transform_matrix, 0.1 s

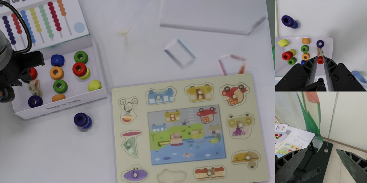R 354 -396 328, 75 31 -58, 38 -92 0, 78. L 404 351 69, 0 0 -100, -28 96 0, 15. Camera 154 6 858, 27 13 -95, 4 -99 -12
right matrix: 0.536 0.382 0.753 0.354 0.220 -0.924 0.312 -0.396 0.815 -0.001 -0.579 0.328; gripper: 0.078
left matrix: -0.960 -0.279 0.004 0.404 -0.279 0.960 -0.001 0.351 -0.003 -0.002 -1.000 0.069; gripper: 0.015

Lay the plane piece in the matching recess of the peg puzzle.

left matrix: -0.961 -0.276 0.000 0.403 -0.276 0.961 0.001 0.350 0.000 0.001 -1.000 0.048; gripper: 0.014
